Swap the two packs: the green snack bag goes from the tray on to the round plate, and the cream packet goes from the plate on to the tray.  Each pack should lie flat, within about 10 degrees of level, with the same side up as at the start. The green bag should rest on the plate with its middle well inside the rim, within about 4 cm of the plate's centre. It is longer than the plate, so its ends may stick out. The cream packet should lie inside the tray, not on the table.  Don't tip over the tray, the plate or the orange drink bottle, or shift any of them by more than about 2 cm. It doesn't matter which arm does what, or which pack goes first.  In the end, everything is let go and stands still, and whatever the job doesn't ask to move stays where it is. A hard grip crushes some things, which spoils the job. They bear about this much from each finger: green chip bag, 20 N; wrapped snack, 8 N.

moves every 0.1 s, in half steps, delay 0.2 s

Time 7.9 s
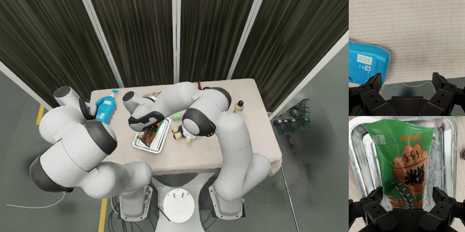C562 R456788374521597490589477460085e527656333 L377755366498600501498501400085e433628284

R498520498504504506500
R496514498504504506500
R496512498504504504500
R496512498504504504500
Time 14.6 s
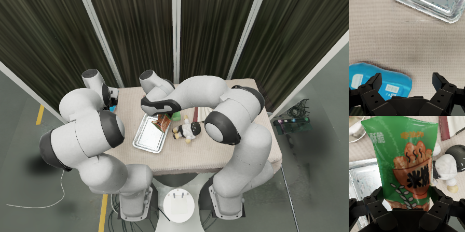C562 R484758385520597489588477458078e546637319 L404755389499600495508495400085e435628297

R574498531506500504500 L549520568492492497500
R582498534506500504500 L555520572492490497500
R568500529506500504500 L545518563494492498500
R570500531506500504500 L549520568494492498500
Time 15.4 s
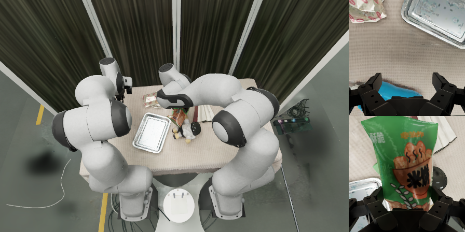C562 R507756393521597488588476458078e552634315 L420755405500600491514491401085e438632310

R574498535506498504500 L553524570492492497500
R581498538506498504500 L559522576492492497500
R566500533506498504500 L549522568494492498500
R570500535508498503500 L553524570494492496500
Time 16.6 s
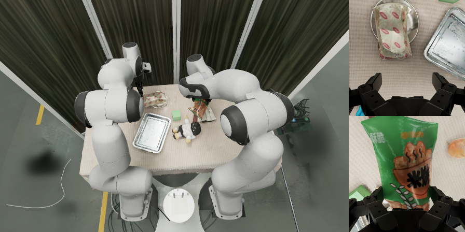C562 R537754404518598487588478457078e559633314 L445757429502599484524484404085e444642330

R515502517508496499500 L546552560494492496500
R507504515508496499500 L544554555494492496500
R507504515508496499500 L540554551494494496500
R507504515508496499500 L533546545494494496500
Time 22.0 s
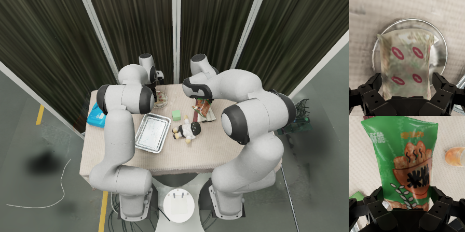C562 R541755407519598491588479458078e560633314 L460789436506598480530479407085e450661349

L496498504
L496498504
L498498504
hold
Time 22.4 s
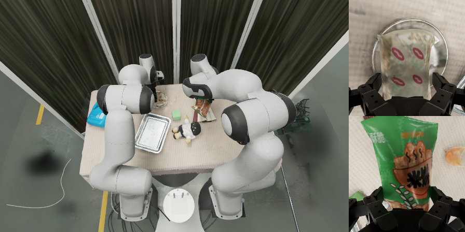C562 R541755407519598491588479458078e560633314 L460789437506598480531479407085e450661349

hold
hold
hold
L500502498500500500486
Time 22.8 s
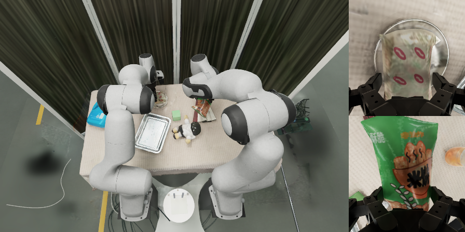C562 R541755407519598491588479458078e560633314 L460789437506598481531480407085e450661350

L498500498500500500486
L498500498500500500489
hold
L500500496
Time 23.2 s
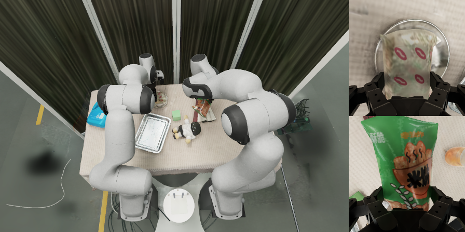C562 R541755407519598491588479458078e560633314 L460789437505598481531480407071e450661350

L500500496
L500500496
L500500496
L500500496
L500500496
L500500496
L500500496
L500500496
L500500496
L500500496
L500500496
L500500496
L500500496
L500500496
L500500496
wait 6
L500490500
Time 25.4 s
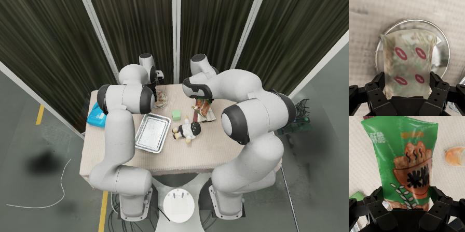C562 R541755407519598491588479458078e560633314 L460789437505598480531480407071e450661349

L500478500
L500448502
L500418504
L500382506
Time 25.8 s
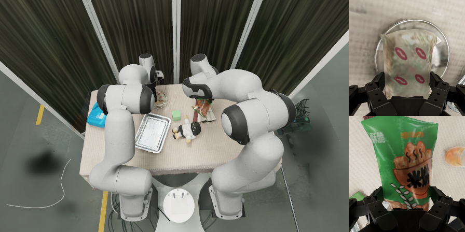C562 R541755407519598491588479458078e560633314 L460788436505598480531479407071e450660348

L499358508
L497384508
L495422508
L491460507
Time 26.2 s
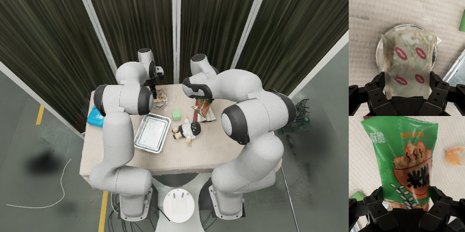C562 R541755407519598491588479458078e560633314 L461774436507598480530479407071e449655345

L490486505
L489494507
L491492509
L491490513
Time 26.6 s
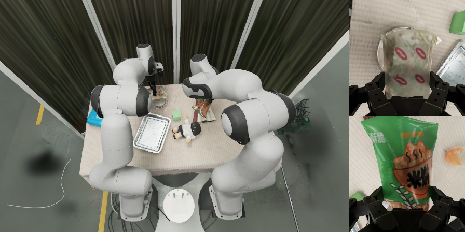C562 R541755407519598491588479458078e560633314 L461770435507598480531478407071e449652342

L493490512
L497490512
L499492508
L502496504
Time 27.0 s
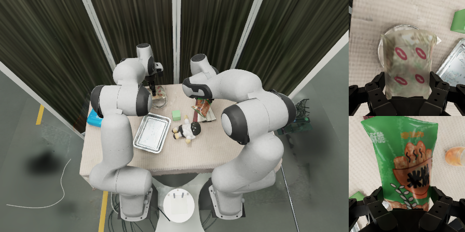C562 R541755407519598491588479458078e560633314 L460769436506598480531480407071e449652342

hold
hold
hold
hold
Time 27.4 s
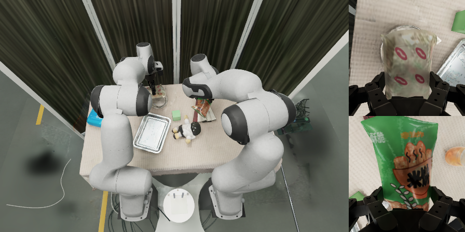C562 R541755407519598491588479458078e560633314 L460768437506598481531480407071e449652342

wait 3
L499484490500494500500
L499468480500488500500
L498460452500480500500
L498454424500476498500
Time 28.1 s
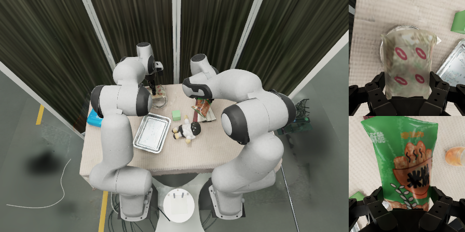C562 R541755407519598491588479458078e560633314 L460768437505598480533480408071e449651341

L499460410500476498500
L500468394500474496500
L502478388502472496500
L502486386504470494500
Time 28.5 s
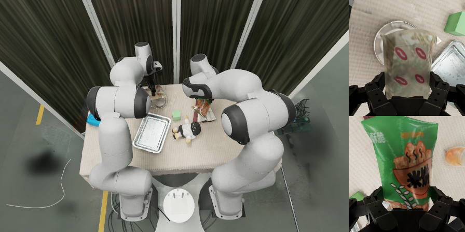C562 R541755407519598491588479458078e560633314 L459763428506598479543479412071e448646335

L502490384506470494500
L501492382506468494500
L501492382506468496500
L503494382506468496500
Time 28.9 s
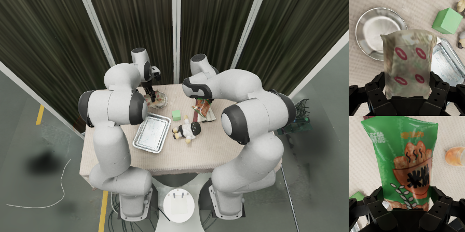C562 R541755407519598491588479458078e560633314 L458761414509597479555478419071e447638324

L503496382508470497500
L504498386508470495500
L502504386508470495500
L502512388508468497500
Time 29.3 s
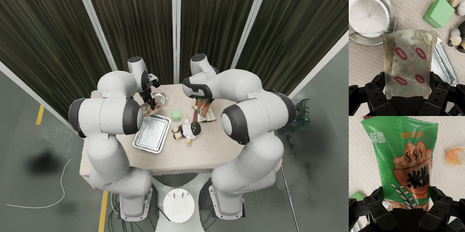C562 R541755407519598491588479458078e560633314 L458762399512597481566478428071e445633313

L500516392508468497500
L501532400508468497500
L503546408508468497500
L502556418508470497500
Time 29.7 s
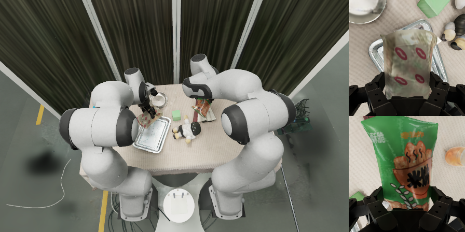C562 R541755407519598491588479458078e560633314 L457765385514597483575478438071e443630304

L502568440508474499500
L503568460506478498500
L504564478506482500500
L505560490506484500500
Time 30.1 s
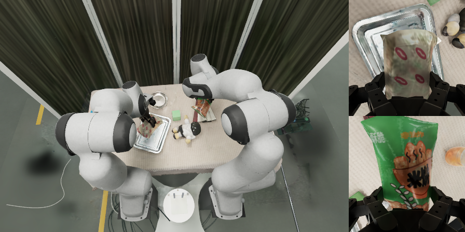C562 R541755407519598491588479458078e560633314 L457773375518597486583478448071e443629301

L504550496504488500500
L504544500504494500500
L502538502
L502534504
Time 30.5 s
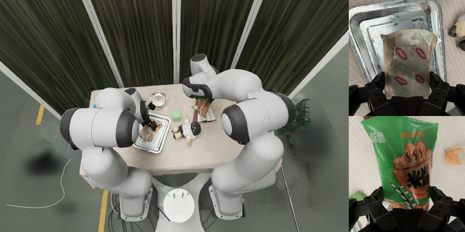C562 R541755407519598491588479458078e560633314 L457780373518598487586478454071e444630305

L502532504506502498500
L502530504506502498500
L502530506506502498500
L502528506506504500500
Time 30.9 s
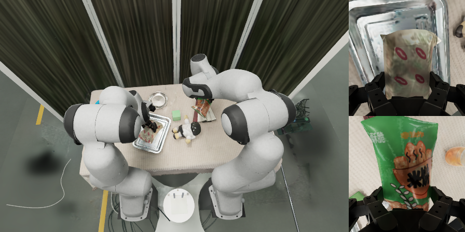C562 R541755407519598491588479458078e560633314 L457784373519598488587478456071e445631309

L502522506506504500500
L501516508506504500500
L501512508506504498500
L501508508506504498500
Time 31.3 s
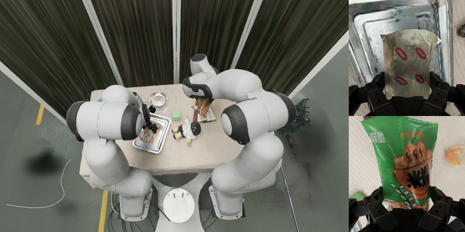C562 R541755407519598491588479458078e560633314 L457786372518598488587478456071e446632311

L501508508504504498500
L501508508
L500506506
L500506504
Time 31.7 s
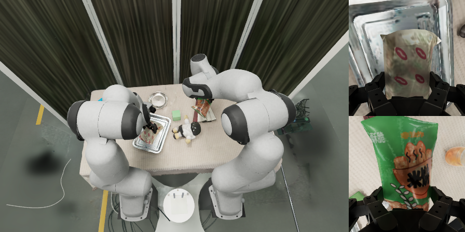C562 R541755407519598491588479458078e560633314 L457787373519598489586478455071e446632312

L498504502
hold
hold
L498498502
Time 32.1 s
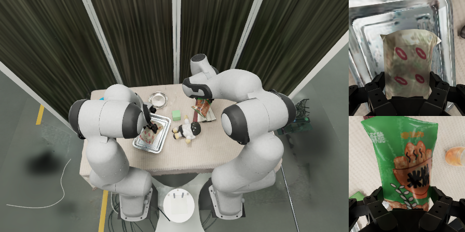C562 R541755407519598491588479458078e560633314 L458788373519598489586479453071e446633313

hold
hold
hold
hold
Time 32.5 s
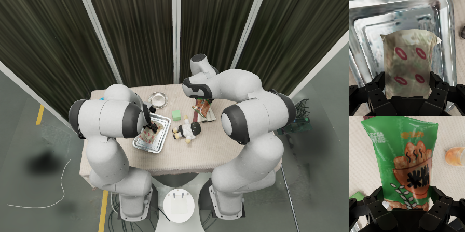C562 R541755407519598491588479458078e560633314 L457788374519598490586479454071e446633313

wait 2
R481500507 L500498498500500500514
R461502515500498500500 L500498498500500500514
R434506525500494500500 L496480500500500500511
R415508532500494500500 L492460501
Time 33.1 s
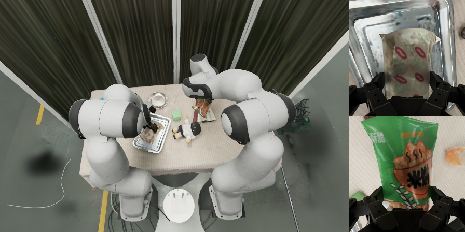C562 R540755407519598491589479458078e560633315 L457788374519598490586479454083e446633313

R415512532500494498500 L490448503
R413514536500494498500 L484426503
R413514540500494496500 L478410500
R415512544500494496500 L472400498
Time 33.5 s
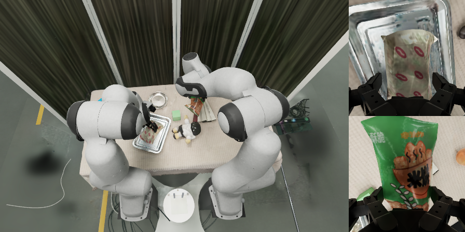C562 R527755411518598492590480462078e557635320 L456784375519598490585479452085e445631309

R412512546500492496500 L459400489
R412512550500492494500 L445404482500494502500
R414512550502492494500 L438410475500494502500
R414512552502492494500 L426424467498494502500
